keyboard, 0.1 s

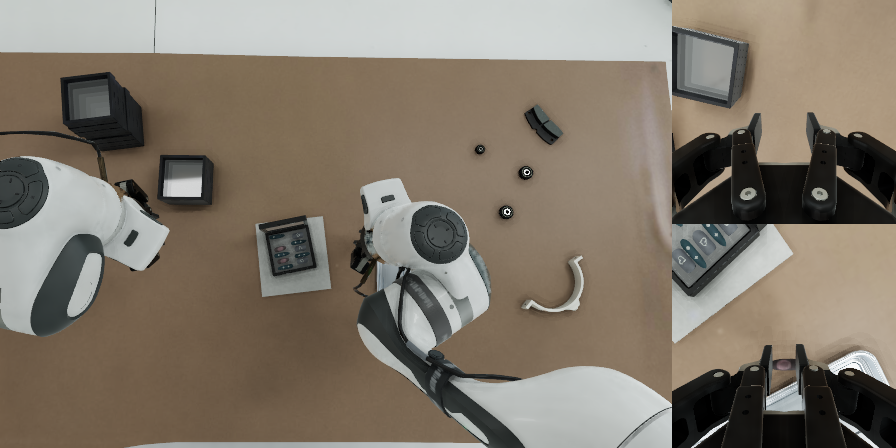R 74 832 98, -18 98 10, 49 0 87, 21. L -290 736 100, -1 100 3, 23 3 -97, 44. Camera 886, 3 99 15, 100 -3 0

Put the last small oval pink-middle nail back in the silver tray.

R> d10 i1 q3 j2 x21 L> x1
